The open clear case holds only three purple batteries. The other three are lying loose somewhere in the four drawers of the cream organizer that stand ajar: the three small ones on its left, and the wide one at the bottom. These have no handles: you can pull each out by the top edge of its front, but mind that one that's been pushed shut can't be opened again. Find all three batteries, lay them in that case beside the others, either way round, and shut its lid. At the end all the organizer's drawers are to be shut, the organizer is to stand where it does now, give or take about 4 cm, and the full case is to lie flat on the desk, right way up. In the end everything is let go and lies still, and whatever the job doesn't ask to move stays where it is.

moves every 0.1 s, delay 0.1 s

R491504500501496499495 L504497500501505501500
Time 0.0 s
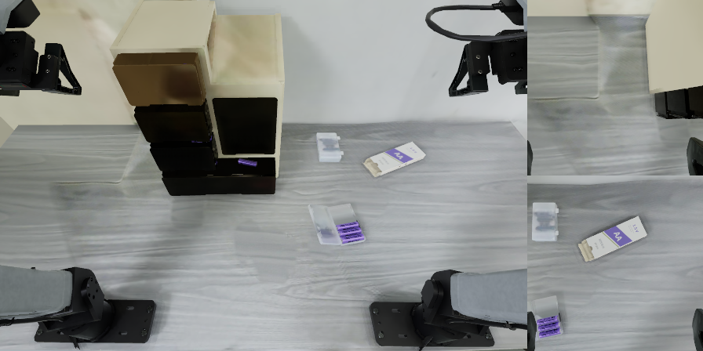C554 R585565339505588547600496497098 L409565342502588548600496502098

R481509500502492498495 L509495499503509503500
R469514499504486496490 L514491498505515505490
R462513498506483495492 L519488498507520506490
R468508499508485495495 L518487497507519505494
R468508501508485495491 L519487497507520505493
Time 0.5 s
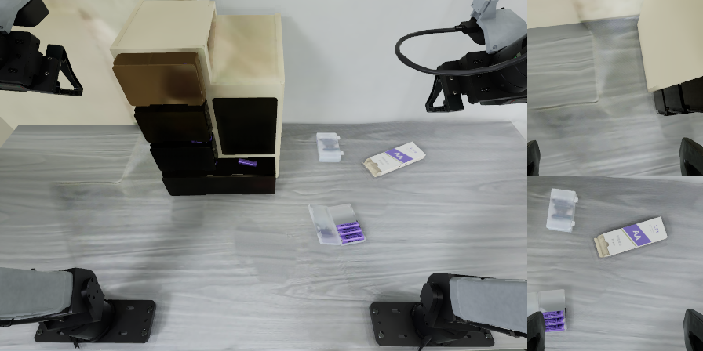C554 R575571338500588548599494512087 L412563343505587550599501490089

R467510503509484495492 L520487497508521505493
R470510503507485495500 L518487498507519505500
R469510503508485495491 L519486498508520505493
R467509504509484495491 L520485498509521505493
R469508502508486495495 L518485498509520504500
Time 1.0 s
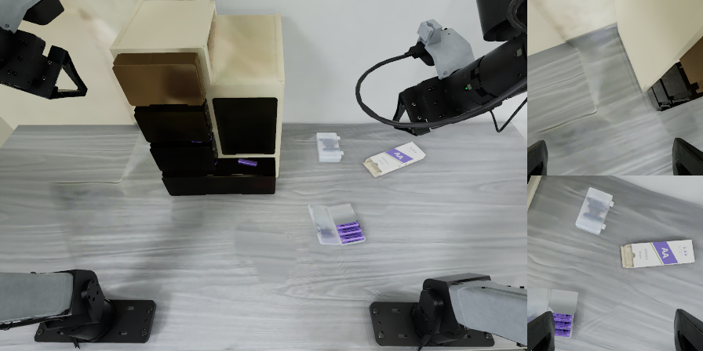C554 R562578338493585552594488532073 L418561342511584553595508469078

R468508503509485495492 L519484498509521505492
R467509504509485495492 L520483498510522505492
R470509503508486496495 L520484499509520505495
R468509503509485496491 L520482498510520505492
R466509504509484496492 L521481498511521505492
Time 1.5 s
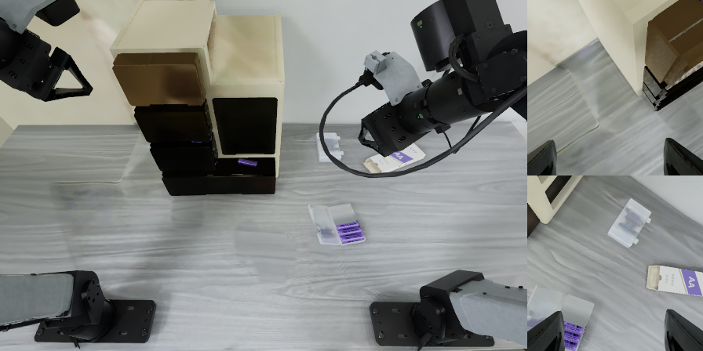C554 R548584338486583554584481551061 L424559342518582554585515449066

R468508503509485496500 L519481498510520504500
R467508504509485496491 L519481498510521504491
R465510505509484496491 L520481498510522505491
R467511504507485496495 L519485497509520504495
R465513504507484496492 L521487498508521504491
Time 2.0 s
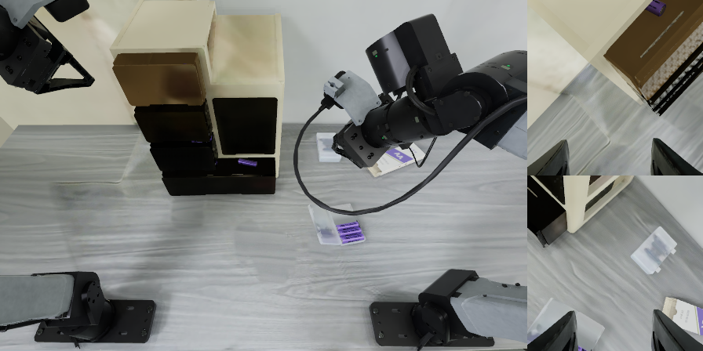C554 R534590337478580556570473566048 L430554342525578557570526434052

R463513504508484496492 L521488498508522505491
R466511503508485496500 L520487498508520504495
R464512503508484496500 L521488498508521504493
R462512504508483496500 L521488498508521505493
R465511503507484497500 L520489499507520504500
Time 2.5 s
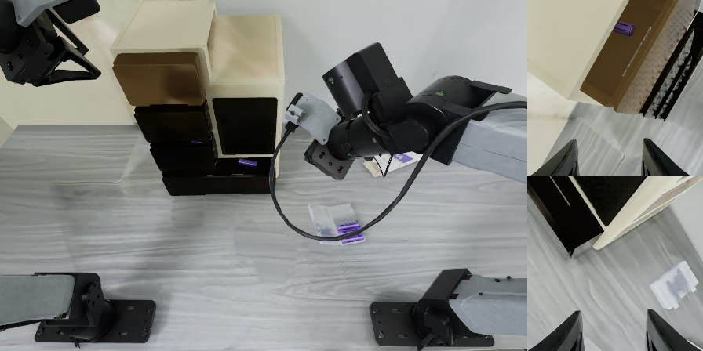C554 R521596338470578555553465577040 L436551342532576557552536422039

R463513502507483496500 L521489499507521505500
R461513502508482496500 L522490498507521505500
R464512501507484497500 L521491496506520504500
R462514500507483497500 L522491495505520504500
R461514500507482497500 L523491495506521505500
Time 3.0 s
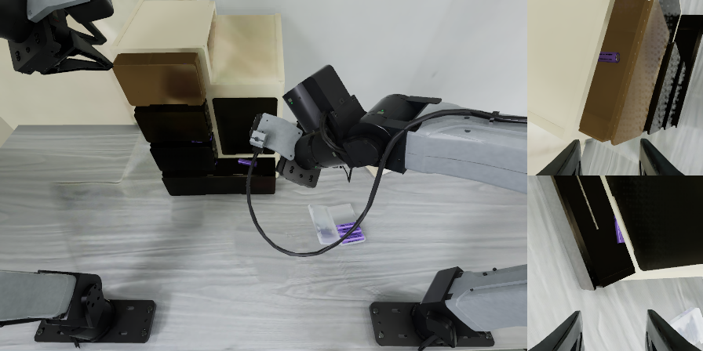C554 R507603338464577553534458584040 L442548342539574555531546416037

R463512500507483497500 L522492495505519505500
R465511499506483497500 L518494494504516504500
R467506500506485499500 L514495494503513502500
R468502500506486500500 L512495494502511501500
R469499500505487501500 L512496495501510501500
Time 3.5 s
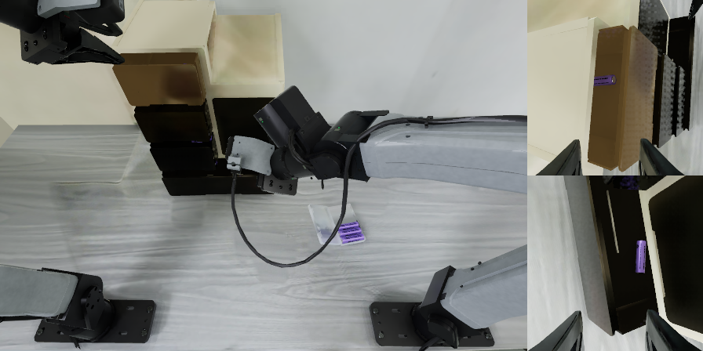C554 R496611338460577550515452586040 L448546342543574552512552416037

R473495501505489502500 L511496495501508500500
R476493501504491503500 L509497494500506500500
R479493500504492502500 L507498494499505499500
R479494500503492502500 L505498494499504499500
R480495499503493502500 L505498495499503499500
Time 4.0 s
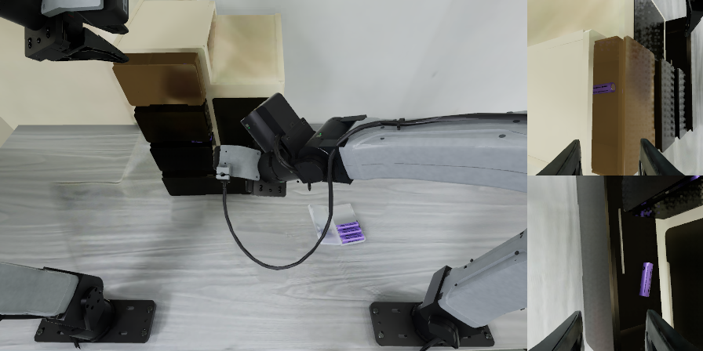C554 R490613338456576548506449586040 L450546342545574551506554416037

R481495499502493502500 L505498495499503498500
R481496499502493502500 L505498495499503498500
R484494499502494502500 L505498495499503498500
R486493499502495502500 L505498495499503498500
R488492499501496502500 L505498495499503498500
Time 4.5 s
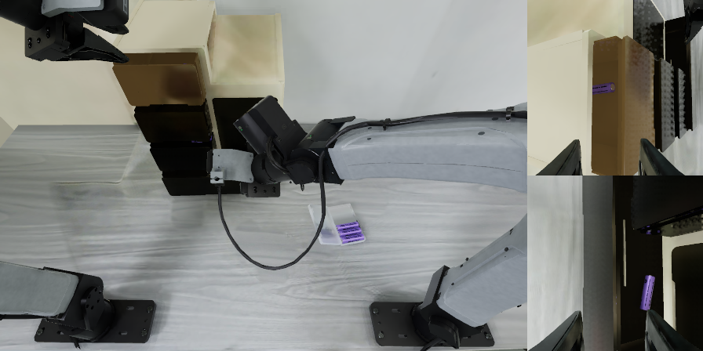C554 R487614338455576547501448585040 L450546342545574550506554416037

R489492499501497503500 L505498495499503498500
R490493499501497503500 L504498496
R491494499500498502500 L503498497
R491494498500498502500 L502499498
R491495498500498502500
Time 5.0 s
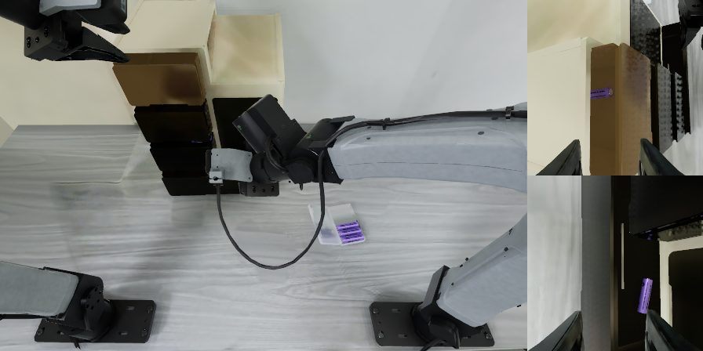C554 R486613338454575547500447585040 L451545341547573549505553415037

R491495498500497502500
R492495498500497502500
R492495499500498502500
R492495499
R492495499
R492495499
R492495499
R492495499
R494496499
R497498499
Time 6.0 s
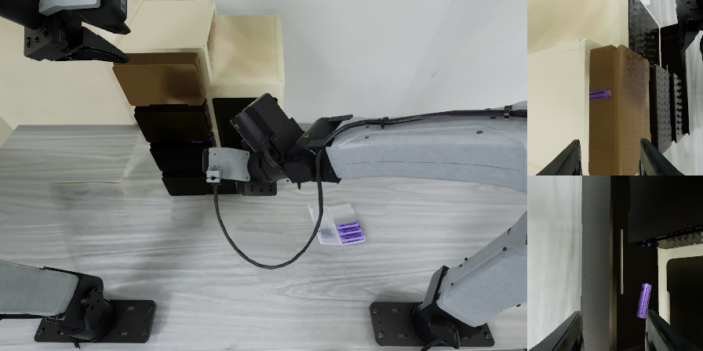C554 R485613338452574547500447585040 L451545341547574548505553415037

hold
hold
R501502507 L501506507
R503505515 L502511514
R503513516 L503519516
R504518514 L502526515
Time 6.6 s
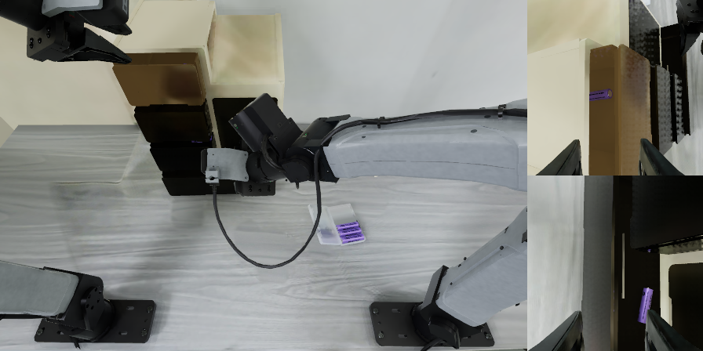C554 R484614339452575546499447585040 L451547342547574548505552415037

R502523509 L502528511
R503529504 L501523507504500500500
R505535502 L500518504506500499500
R506535502 L500517503507500499500
R506530499 L500513494506500499500
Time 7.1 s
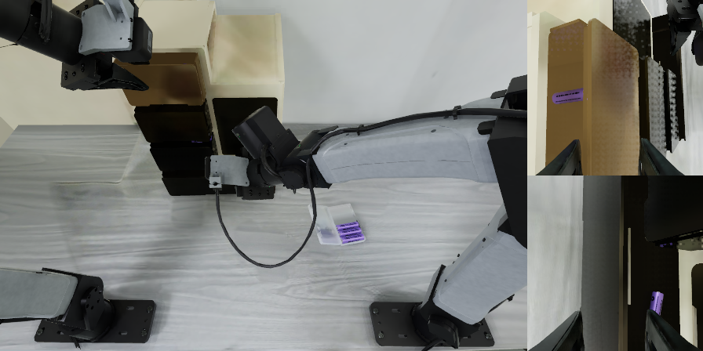C554 R483622341451574545499447585040 L452560344547576545504549413037

R506526496 L500508484505500499500
R506517482 L500505469
R508515468 L500505458
R510514455498501497500 L500505452
R512513446496500496500 L498507451497498501500
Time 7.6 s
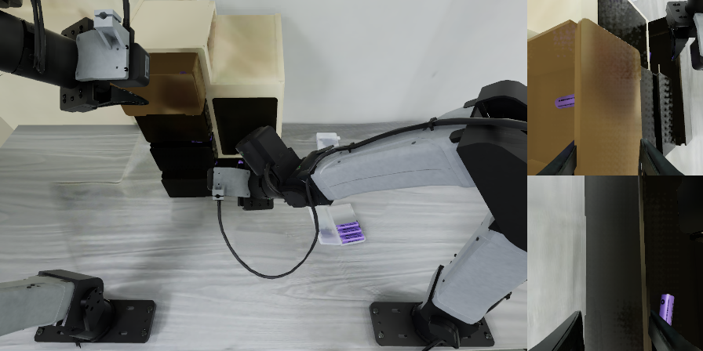C554 R483627338449571549502443582040 L453561336549571550503556417037

R512513451495500496500 L497509456496497501500
R513512460495501496500 L495511463495496501500
R513512468496501496500 L494513472494495502500
R514512471496501496500 L494513478494495502500
R514512478496501496500 L494513486494495502500
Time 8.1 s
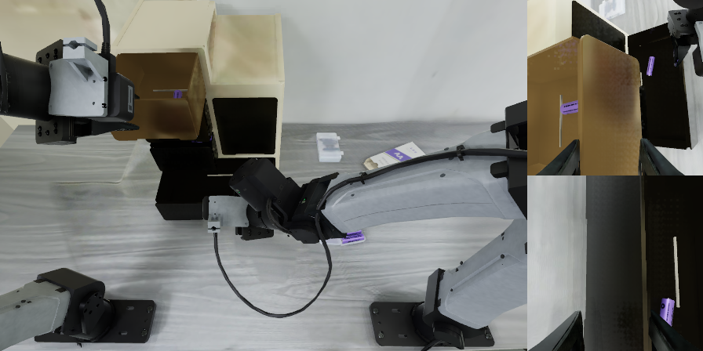C554 R483627324448571548500444583040 L454559322551570550502558418037

R514511485496501495500 L494512492494495502500
R514511487496500495500 L494501496494495502500
R514509488496500495500 L493490497495496502500
R514497489496500495500 L493475498496496502500
R514485491496499495500 L494466501498496502500
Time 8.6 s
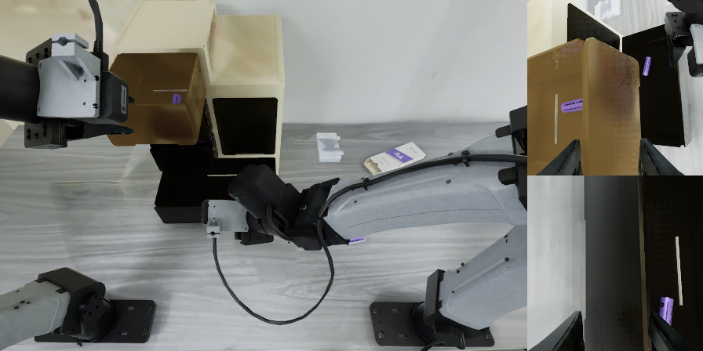C554 R483627322449570549502443582040 L454556319550571549502556417037

R512471493496499495500 L491472509496496502500
R509462497497499497500 L486482516494495503500
R507470499 L486496512494496504500
R512476504495500498500 L488503512493498504500
R516483506492499498500 L490505511494499503500
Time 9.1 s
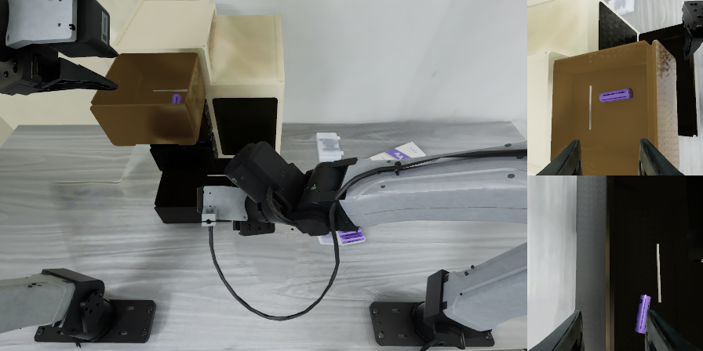C554 R483615321448572547500446584040 L452546326547574548504552415037

R515485507492500498500 L490499509497499502500
R514484509490499501500 L494500504
R512486507489497502500 L496502499
R513489507488497503500 L496501498
R512490505489497503500 L496500499
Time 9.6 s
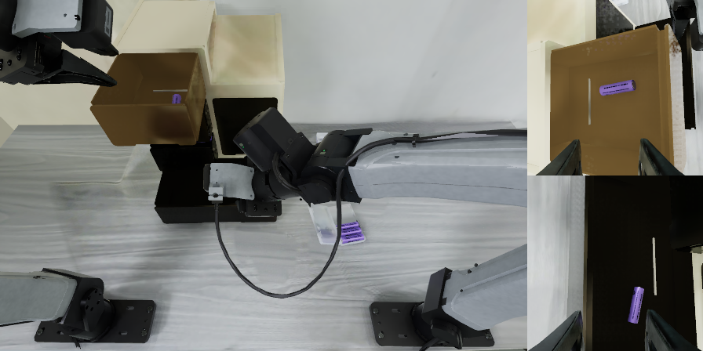C554 R486611326448576538501455589040 L450546329545577545503549413037

R509493500491497502500 L497500499
R507493500492497502500 L497500500
R507493501492497502500 L497500500
R508493503492497502500 L497500500
R508495504492498501500 L497500500
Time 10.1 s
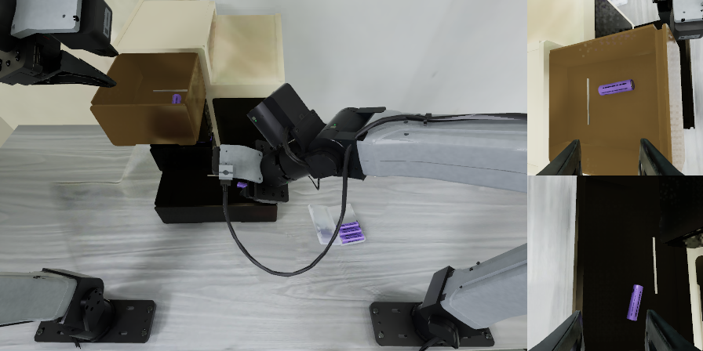C554 R488608329444577530501464593040 L450546329545577544503549413037

R507499501493498500500 L497500500
R505503498495498499500 L497500500
R505504496496498499500 L497500500
R505504497497499499500 L497500500
R505503498 L498500499
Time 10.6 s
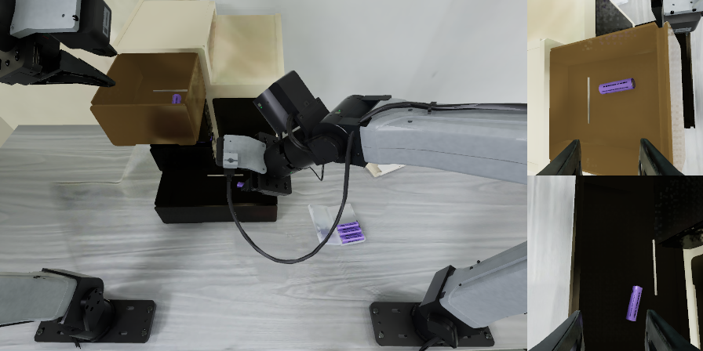C554 R489607330442578525499469595040 L450546329545577545503549413037

R505503499
R506503500
R506503500
R506503500
R506503500
R506503500
R505503500
R503502499
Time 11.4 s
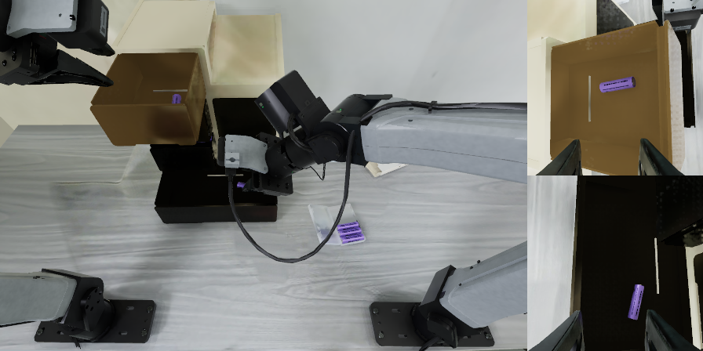C554 R489607330442578524499470595040 L450546329545577545504549413037

R501501499
hold
hold
R503505510501502496500
R506509520503503492500
R504512529505504485505
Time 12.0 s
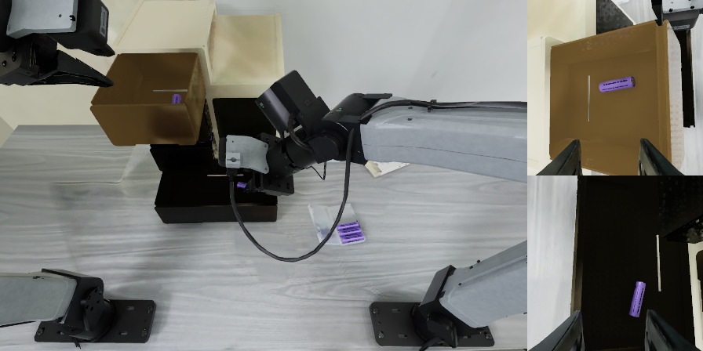C554 R490608330444579523499471596040 L450546329545577545504549413037

R503513532506504479505
R502514526506502474500
R505517519506501471500
R509526509504501474500
R510534502503500477500
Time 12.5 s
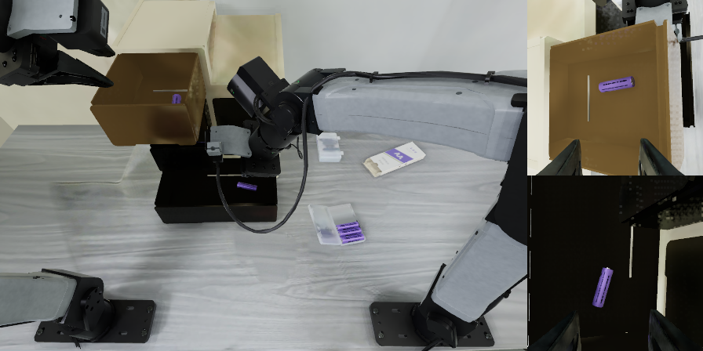C554 R487612342464588530495466594044 L450546329545577545504549413037

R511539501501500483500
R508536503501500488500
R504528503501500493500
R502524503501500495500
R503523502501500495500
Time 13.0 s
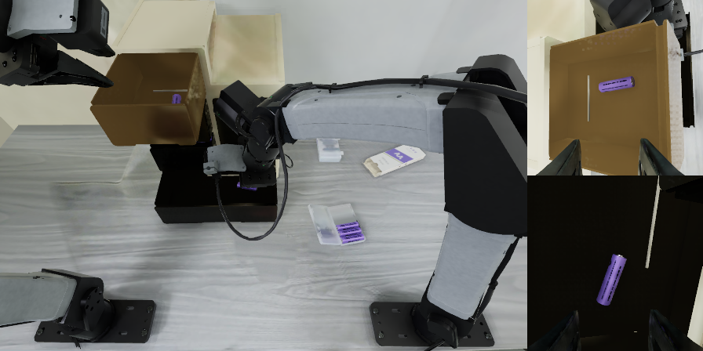C554 R489623343478593529489468594044 L450546329545577545504549413037

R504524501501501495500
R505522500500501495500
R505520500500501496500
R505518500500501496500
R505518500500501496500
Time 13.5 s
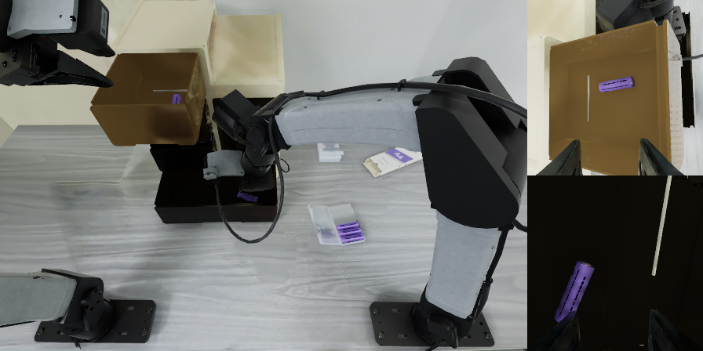C554 R488628344479593529489468594044 L450546329545577545504549413037

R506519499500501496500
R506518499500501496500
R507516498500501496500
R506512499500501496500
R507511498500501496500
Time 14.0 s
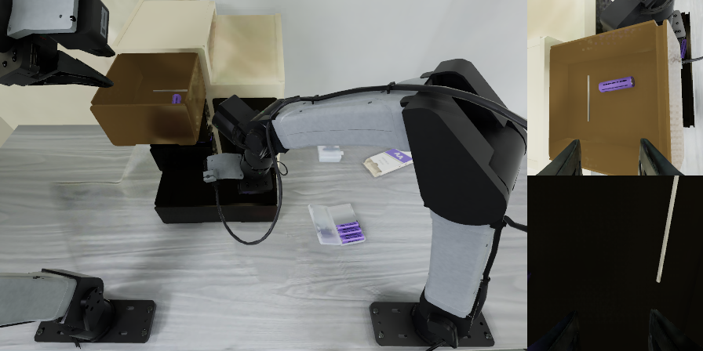C554 R487631345479594529489469594044 L450546329545577545504549413037

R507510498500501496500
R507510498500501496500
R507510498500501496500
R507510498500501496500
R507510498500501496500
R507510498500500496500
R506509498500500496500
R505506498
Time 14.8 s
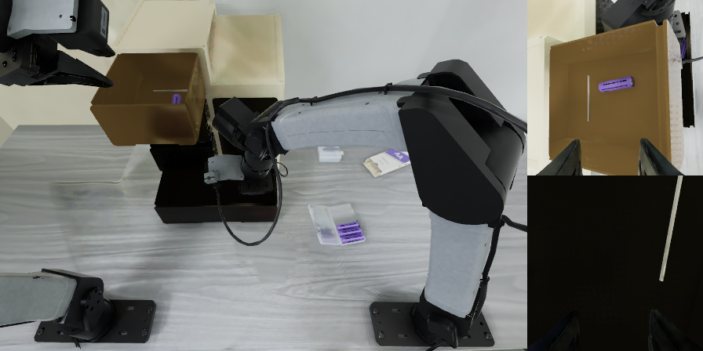C554 R488632345481594529488469594044 L450546329545577545504549413037

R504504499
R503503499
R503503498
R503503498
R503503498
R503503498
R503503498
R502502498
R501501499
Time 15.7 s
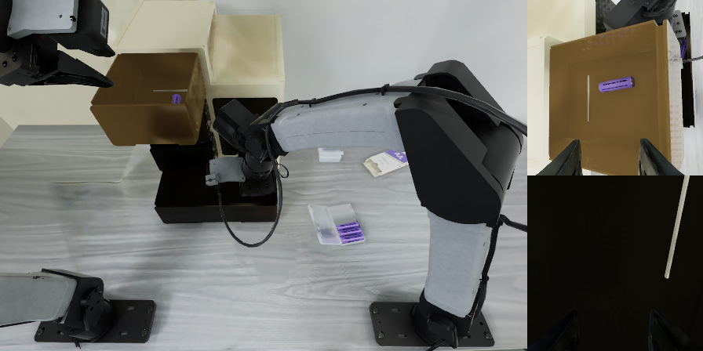C554 R489633345483594529488469594044 L450546329545577545504549413037

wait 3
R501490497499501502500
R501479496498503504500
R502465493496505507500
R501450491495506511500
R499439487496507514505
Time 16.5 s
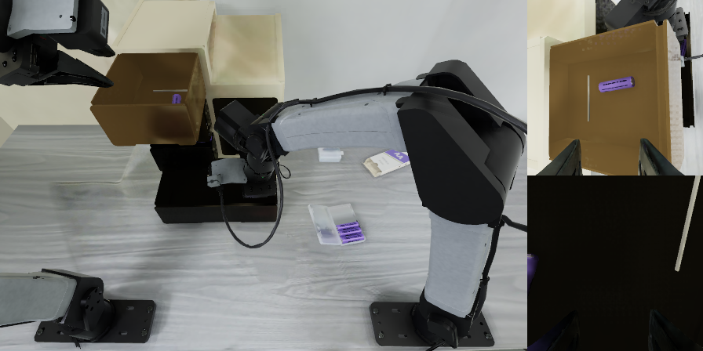C554 R491632343484595526489472595044 L450546329545577545504549413037

R497436484496508516505
R497450473492507514520
R496466462488505512517
R496478465489503509509
R496488458487502507518
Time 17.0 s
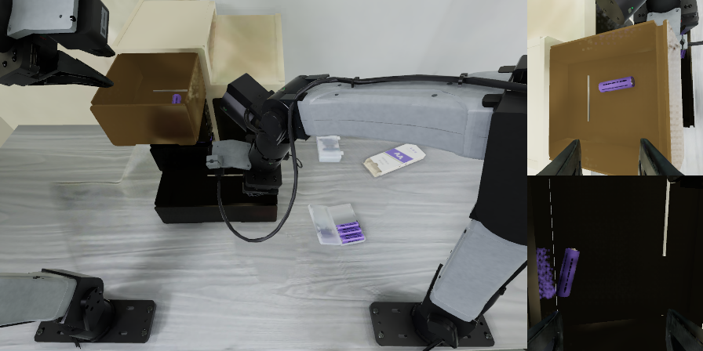C554 R491618337475594523499476597065 L450546329545577545504549413037

R496493453486501506518
R496493457487501506509
R495499463489502504500
R494506470490502502500
R495516476491502499500
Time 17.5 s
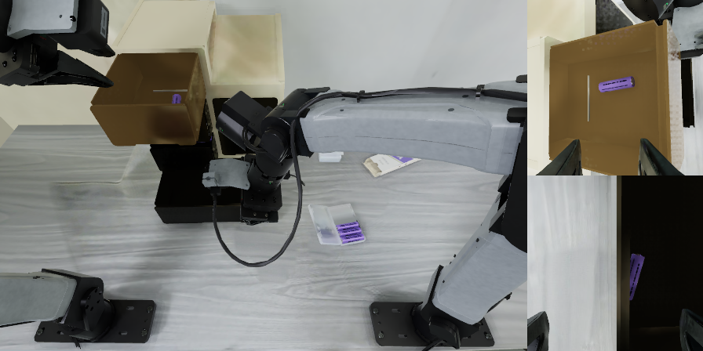C554 R491619322473596508499491600082 L450546329545577545504549413037

R494524480492502497500
R494529486494502495500
R494532488496502494500
R495526492498502495500
R496521496500502496500
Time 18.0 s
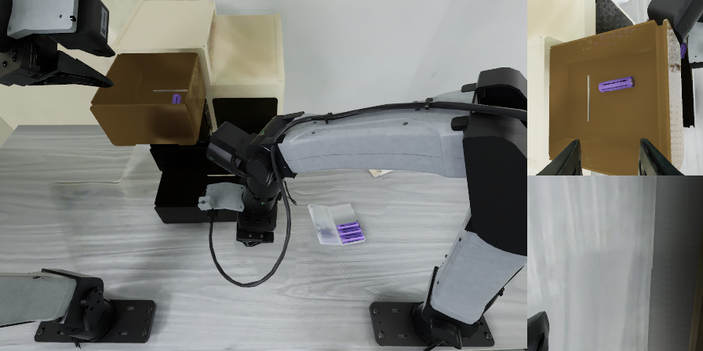C554 R489630316480598502500498600082 L450546329545577545504549413037

R498518497500502497500
R499518496499501497500
R500513500
R499509503
R500504508
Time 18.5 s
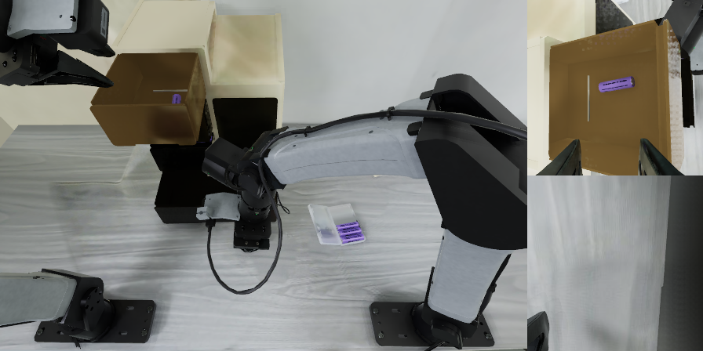C554 R489637316484599502500498600082 L450546329545577545504549413037

R500501513
R500500518
R499498522
R500498523
R500498522
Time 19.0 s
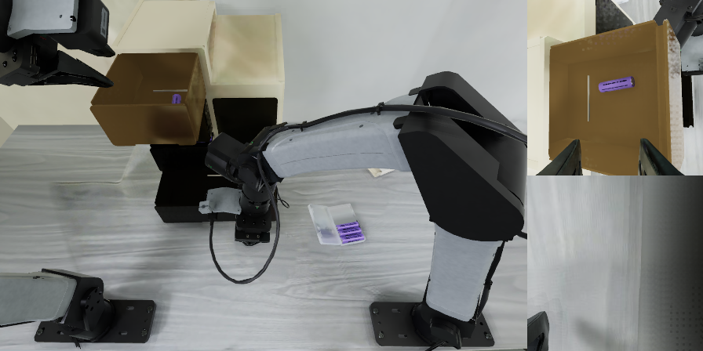C554 R489638321485599503501497600082 L450546329545577545504549413037

R501498520
R500498518
R500498515
R499497513
R498487508499499503500
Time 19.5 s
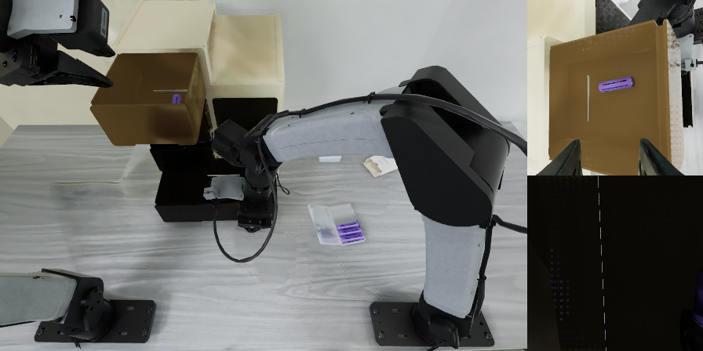C554 R490639329486599503501497600082 L450546329545577545504549413037

R498479504501500504500
R497466500502500506500
R496454499504500509500
R496439501506500511500
R496431502507500513500
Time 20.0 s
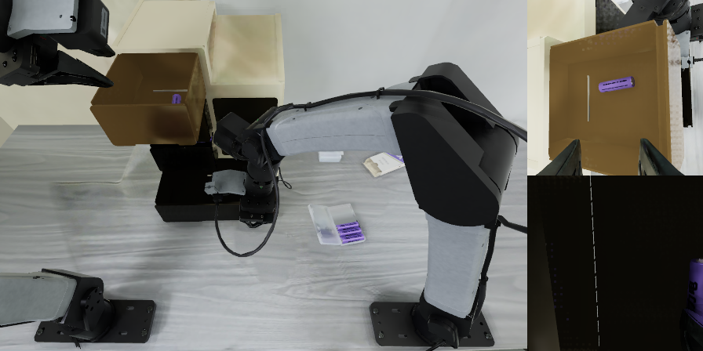C554 R491634330484599505501495600082 L450546329545577545504549413037

R497437501506499511500
R497444500505499510500
R498461500502499507500
R498474499501500505500
R498481499500500504500
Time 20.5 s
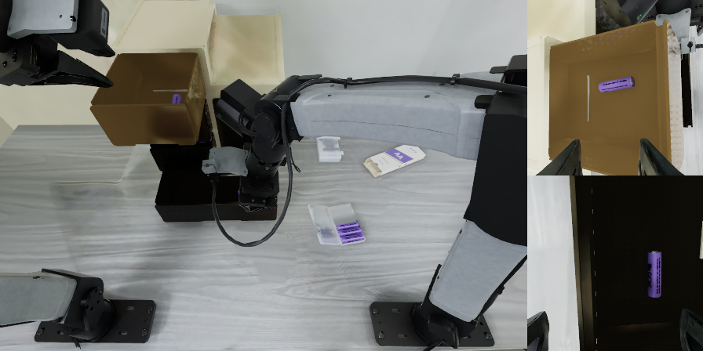C554 R491619330476596511500489599083 L450546329545577545504549413037

R497482500500500505500
R496482501501500505500
R496482502501500505500
R496482502501500505500
R496482502501500505500
R495482502501500506500
R495482502501500506500
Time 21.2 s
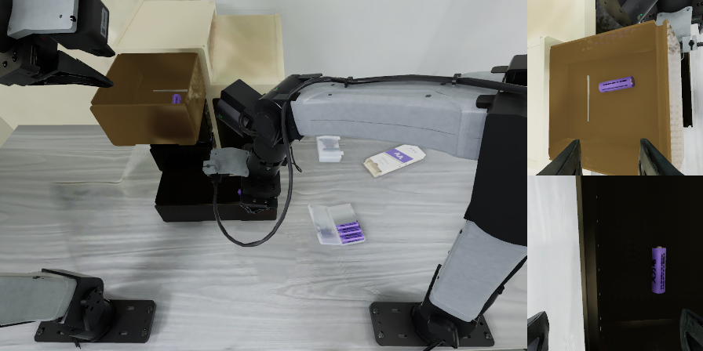C554 R491619330477597510500490599083 L450546329545577545504549413037

R496483502501500505500
R496484502502500505500
R496484502502500505500
R497484502502500505500
R497485502502500505500
R497485502502500504500
R497486502501500504500
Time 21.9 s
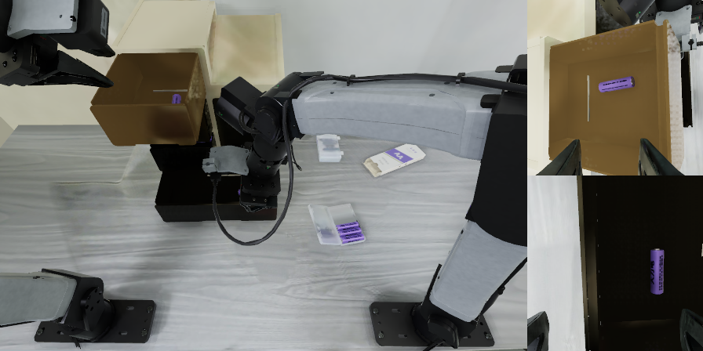C554 R491618330476597510500490599083 L450546329545577545504549413037

R497486502501500504500
R497486502501500504500
R497487502501500504500
R497487502501500504500
R497488502501500504500
R497489501501500503500
R498489501501500503500
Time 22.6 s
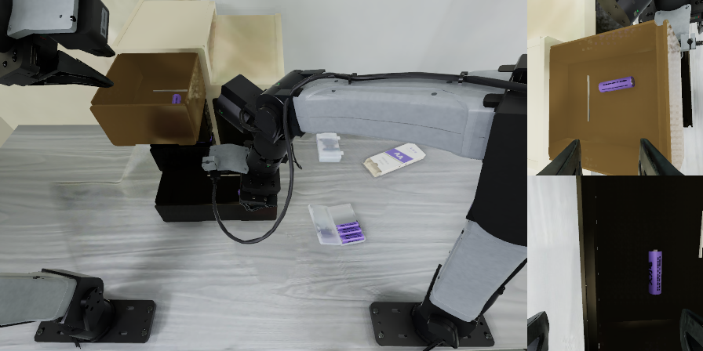C554 R491617330475596510500490599083 L450546329545577545504549413037

R498489501501500503500
R498490501501500503500
R498490501501500503500
R502488507504498502486
R506486514506496501486
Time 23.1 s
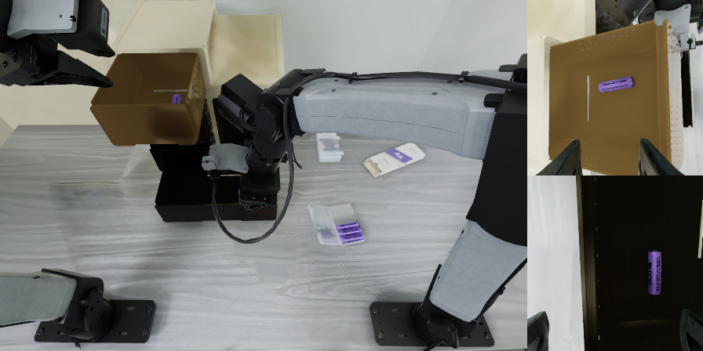C554 R491617330475596510500490599080 L450546329545577545504549413037

R508485520509494500470
R508485524512494498477
R503493526515495495476
R499500528517496492487
R496515525514499492493
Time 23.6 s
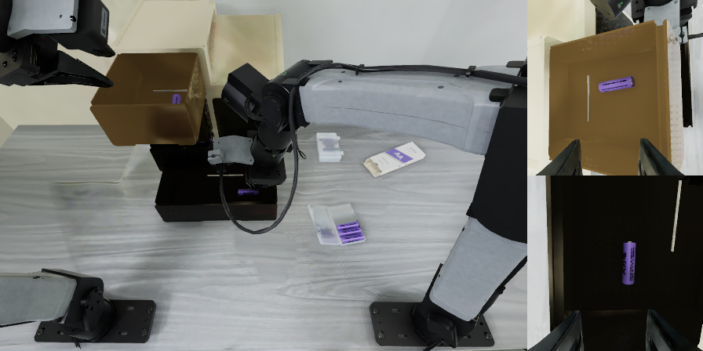C554 R493614336477596518494481598038 L450546329545577545504549413037

R495529521510500492500
R496529513506500494500
R496531506503500495500
R497530503502500496500
R497529501501500496500
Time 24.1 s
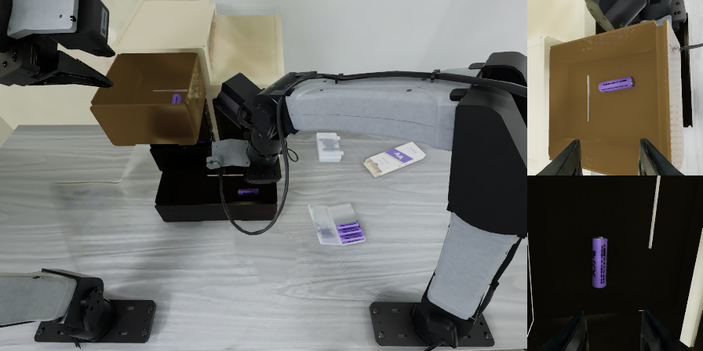C554 R492620343483595527492472596035 L450546329545577545504549413037

R497530500499500495500
R498527499499500495500
R497524499499500495500
R497519499500500496500
R497517499500500496500
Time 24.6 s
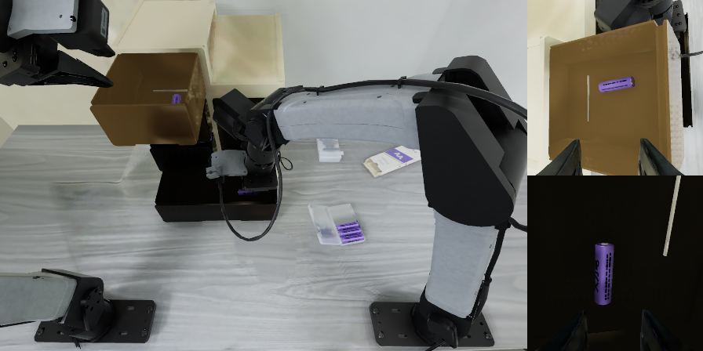C554 R492628343487596525491474596035 L450546329545577545504549413037

R497516500500500496500
R497516500500501496500
R496515501500501497500
R495511501
R495507502
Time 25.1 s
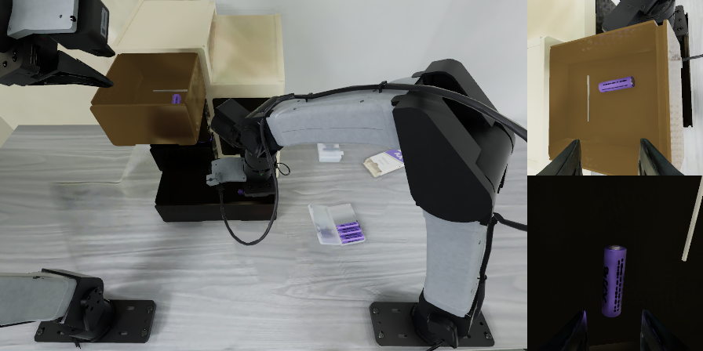C554 R492633343491597523489476596035 L450546329545577545504549413037

R495505501
R495505501
R496505501
R496505501
R496505501
R496505501
R496505500
R496505501
R497504500
